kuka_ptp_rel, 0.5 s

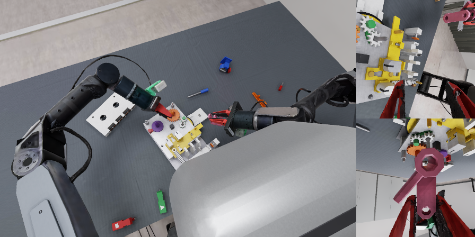R joints 22 120 -19 -67 -69 -112, 334 -133 211, 58 53 -62, -66 75 1, 16. L joints -34 162 -106 -46 77 6, 406 14 209, -56 -58 -60, -54 -29 79, 37. Camera 169 76 773, 34 -15 -93, -40 -91 0

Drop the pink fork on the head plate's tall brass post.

R: PTP_REL {A1 3.84, A2 8.70, A3 -8.65, A4 -9.29, A5 5.93, A6 -27.36}
R: GRIP(0.0)
L: PTP_REL {A1 1.77, A2 -4.48, A3 0.98, A4 -12.38, A5 -10.18, A6 -34.76}
L: GRIP(38.4)
